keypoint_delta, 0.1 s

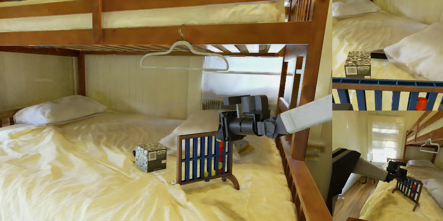R 212 249 807, -38 22 90, 91 -6 40, 28. Camera 482, 1 19 98, 100 -3 0

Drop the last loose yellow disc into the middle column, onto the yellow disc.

R494485505504482506493487500
